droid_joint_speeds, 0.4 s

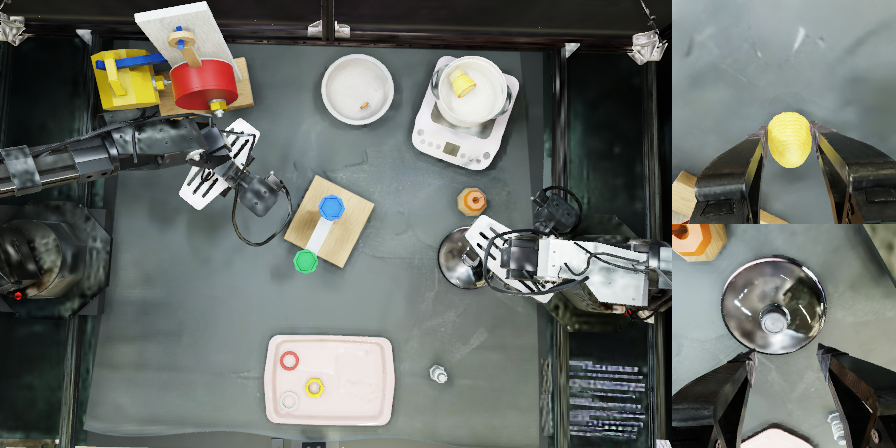R joints -5 -23 55 0 57 126, 12 -275 79, 0 1 -100, -64 -77 -1, 46. L joints 27 8 29 -5 48 65, 154 153 47, -4 -9 -100, -81 59 -2, 33. Camera 3 -17 860, 9 -1 -100, 3 -100 1

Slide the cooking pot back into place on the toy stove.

[0.00, 0.00, 0.00, 0.00, 0.00, 0.00, 0.33, 0.08, 0.31, -0.49, -0.63, -0.42, 0.12, 1.00]
